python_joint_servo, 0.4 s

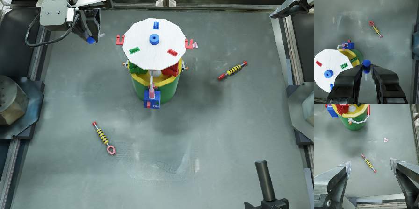R joints -62 -36 27 35 78 -62, 155 -249 310, 1 64 -77, 100 0 1, 63. L joints 20 -12 2 -17 96 109, 49 164 304, -25 -15 -96, 2 99 -16, 14. Camera -374 3 836, 44 2 -90, 3 -100 -1
right.servo_j([-1.085, -0.620, 0.466, 0.613, 1.361, -1.090])
right.gripper.move(0.063)
left.servo_j([0.348, -0.212, 0.041, -0.295, 1.670, 1.900])
left.gripper.move(0.014)

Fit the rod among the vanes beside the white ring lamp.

left.servo_j([0.495, 0.001, -0.278, -0.571, 1.828, 1.774])
left.gripper.move(0.000)
